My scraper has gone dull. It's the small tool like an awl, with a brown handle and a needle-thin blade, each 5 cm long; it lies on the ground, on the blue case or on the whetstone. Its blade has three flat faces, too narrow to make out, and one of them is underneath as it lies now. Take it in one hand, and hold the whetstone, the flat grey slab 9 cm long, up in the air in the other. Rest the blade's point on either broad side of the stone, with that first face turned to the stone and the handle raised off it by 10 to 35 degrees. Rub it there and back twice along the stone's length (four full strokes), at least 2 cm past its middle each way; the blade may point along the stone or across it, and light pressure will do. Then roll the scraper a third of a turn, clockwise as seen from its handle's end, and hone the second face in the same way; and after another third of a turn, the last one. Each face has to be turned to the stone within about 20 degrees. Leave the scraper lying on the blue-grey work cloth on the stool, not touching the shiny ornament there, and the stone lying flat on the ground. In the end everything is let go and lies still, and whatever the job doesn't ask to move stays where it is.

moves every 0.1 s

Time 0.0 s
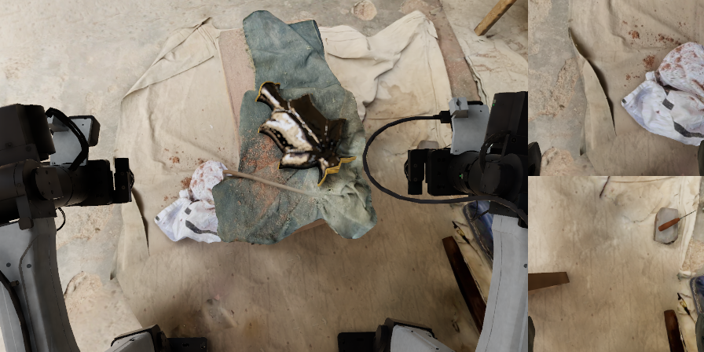C567 R570648318498587550600499505098 L432652313500589545600498504098

R502503503500502500489 L502499500500501500488
R504507506499504500489 L504499500500502499488
R509518514498511500482 L511497500501504498482
R514527520498516500487 L517495499502506496488
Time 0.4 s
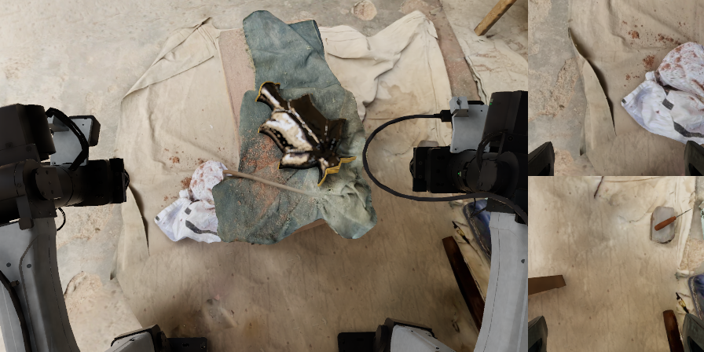C567 R571651320501587549600499500080 L433652314500589545600498503079

R520540530498524500481 L526491498503510494482
R524546538499530499488 L533488497504513493488
R528549544501535498482 L538486496505515492482
R530550547504538496488 L540483495505516491488
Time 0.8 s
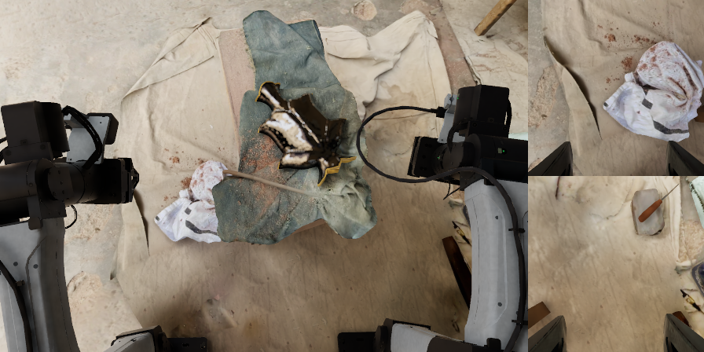C567 R577668330514590541596497474057 L441651315510588546599493493056

R532551546506539495482 L541481493506516490482
R532551545508539494488 L541479492506517490487
R532551543510539494488 L541480491506517490488
R532551541512539493494 L540480491505517490495
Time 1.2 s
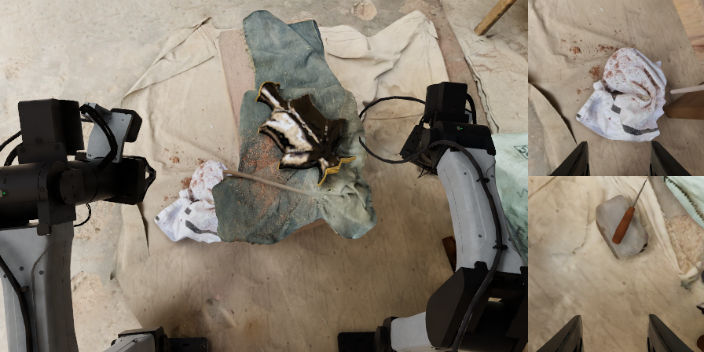C567 R585688343531589533581493442038 L451648315523585547597486478037

R529546537513536492500 L537482491505516490500
R526541533513534492500 L533483491504514491500
R522532527512528493500 L528485491504512492500
R519526521511523494500 L525485492504511493500
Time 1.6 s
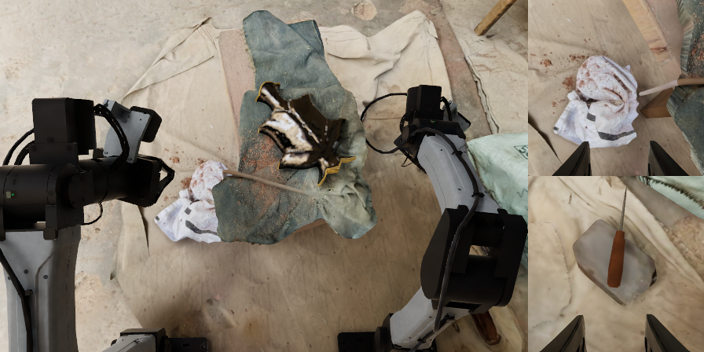C567 R592704352545585529560495420037 L459645314534582546592480467036

R514515515509516495500 L521487493503510494500
R511509510506511495500 L518487494504509495500
R507504505504507496500 L513489495503507496500
R505503502501505497500 L510492496502505496500
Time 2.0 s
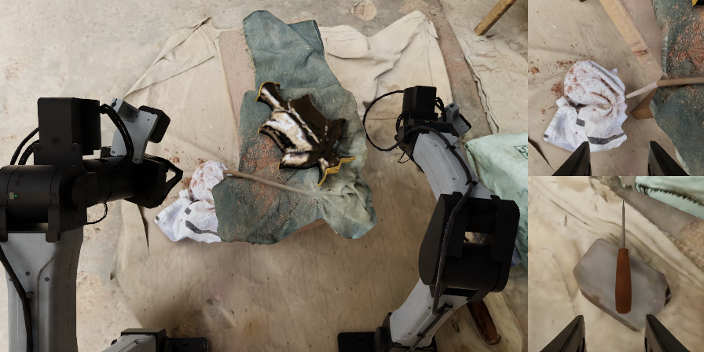C567 R594706355550581530552500414037 L463644313538580546590479462036

R503502500500503498500 L508492496502504497500
R503503498499503498500 L507493496502504497500
R502502498499502498500 L507493496502503497500
R502502498499502498500 L507493497502503497500
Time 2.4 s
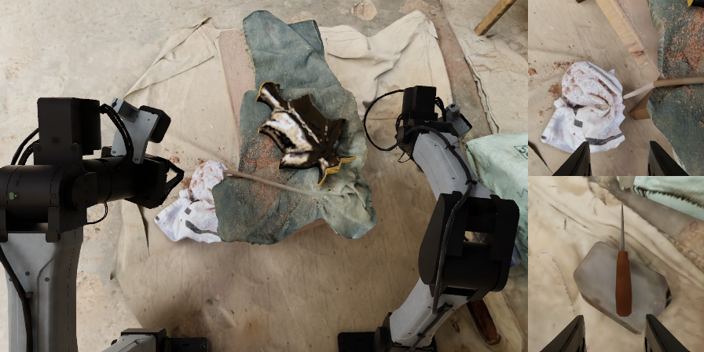C567 R595706355551581530550500413037 L463643313540580546589478461036

R502502498 L506493497502503498500
R501502499 L504494497502502499500
L502496498
L500499498
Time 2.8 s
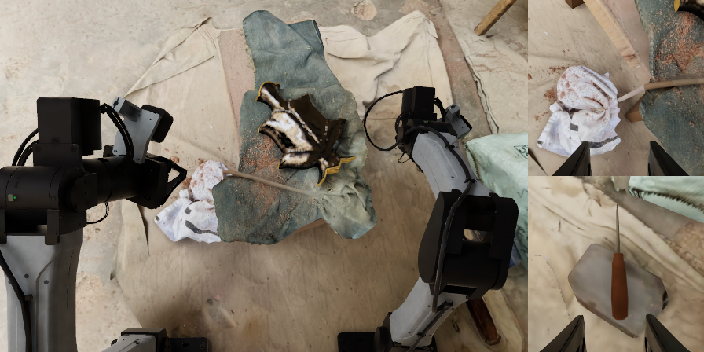C567 R595707355552580528549499413037 L465642313542578546588477459036

hold
hold
hold
hold
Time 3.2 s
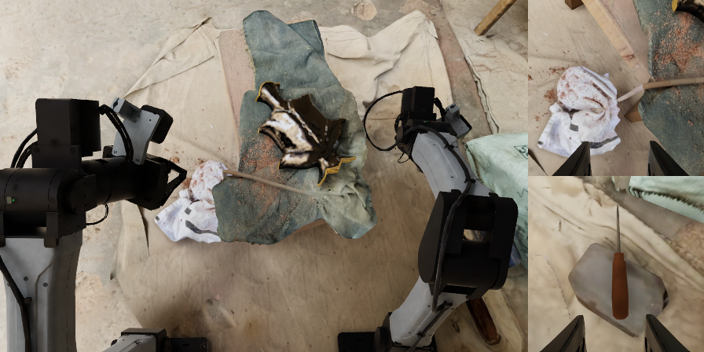C567 R595707355552580528549499413037 L465642313542578546588477459036

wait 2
R501502500
R503505501
R504506501
R506508501
R507508501
R508508500
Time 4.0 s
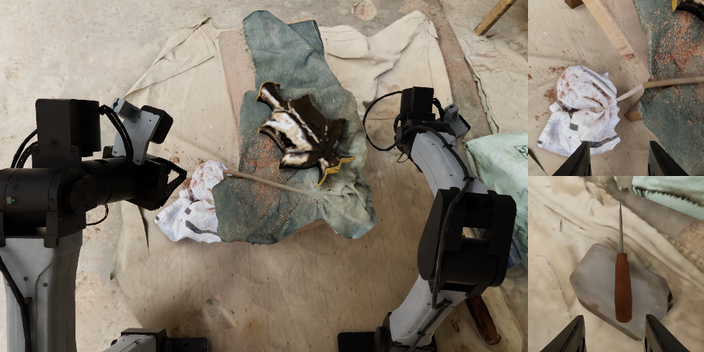C567 R595708356552580529549499413037 L465642313542578546588477459036

R508509499
R509511498
R509511498
R508512499
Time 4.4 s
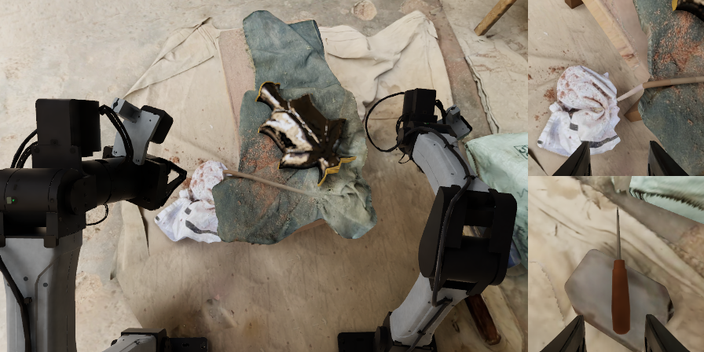C567 R597710356553580529549499413037 L465642313542578546588477459036

R507512500
R506511500
R506512500
R506512500
